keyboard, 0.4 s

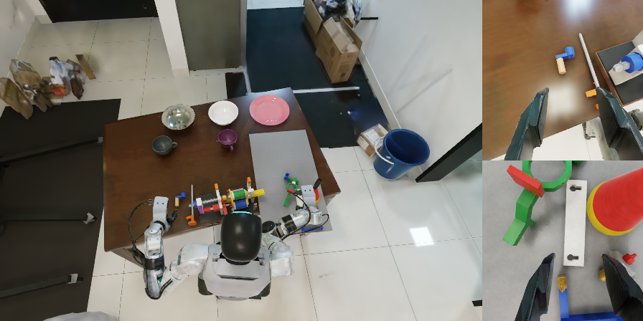R 282 1173 460, -2 83 56, 100 -2 6, 51. L -287 1085 408, 11 62 78, 99 -1 -13, 50. Camera 1235, 0 86 51, 100 0 0

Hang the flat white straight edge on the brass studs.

R> f1 x1
